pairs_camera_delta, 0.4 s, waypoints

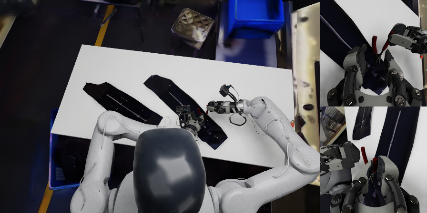R 254 5 1072, -90 0 44, 39 -48 79, 9. L 199 48 1056, 44 -53 73, 80 -14 -58, 32. Camera 1144, -1 -34 -94

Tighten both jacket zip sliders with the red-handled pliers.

R: position x=+52 y=-19 z=+10 rotation rx=-10.0 ry=+2.0 rz=+11.5 grip=-9 | L: position x=-46 y=+2 z=-27 rotation rx=-0.2 ry=+2.1 rz=+5.5 grip=+24
